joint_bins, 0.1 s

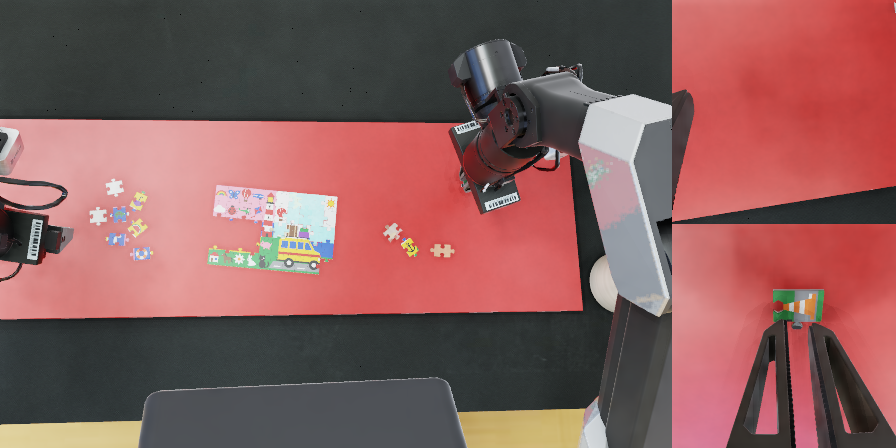R joints 14 124 -78 33 -4 86, 362 -248 27, 0 -1 -100, -96 -29 0, 12. L joints -10 101 -44 7 1 2, 308 272 82, 27 -6 -96, -21 -98 1, 95. Camera 150 -3 852, 19 -9 -98, -4 -100 8

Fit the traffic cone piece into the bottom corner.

128 129 130 124 128 128 74 128 128 128 128 128 128 255
